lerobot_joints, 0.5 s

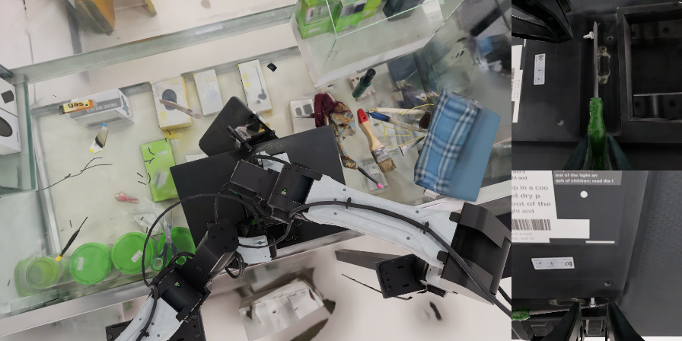R joints 54 110 84 -64 1 51, 211 -23 78, 1 -1 -100, 6 -100 1, 18. L joints -51 71 24 0 4 43, 185 60 60, 37 -57 -73, -90 -4 -43, 10. Camera 154 48 842, 18 -4 -98, -22 -98 0
{"right_j1.pos": 54.3, "right_j2.pos": 109.8, "right_j3.pos": 83.5, "right_j4.pos": -63.8, "right_j5.pos": 1.1, "right_j6.pos": 50.8, "right_grip.pos": 18, "left_j1.pos": -51.4, "left_j2.pos": 71.3, "left_j3.pos": 24.0, "left_j4.pos": 0.1, "left_j5.pos": 3.6, "left_j6.pos": 43.0, "left_grip.pos": 11}

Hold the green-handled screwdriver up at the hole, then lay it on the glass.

{"right_j1.pos": 55.8, "right_j2.pos": 107.7, "right_j3.pos": 78.9, "right_j4.pos": -58.6, "right_j5.pos": 4.2, "right_j6.pos": 52.5, "right_grip.pos": 19, "left_j1.pos": -51.3, "left_j2.pos": 70.8, "left_j3.pos": 23.6, "left_j4.pos": 0.1, "left_j5.pos": 3.9, "left_j6.pos": 43.1, "left_grip.pos": 0}
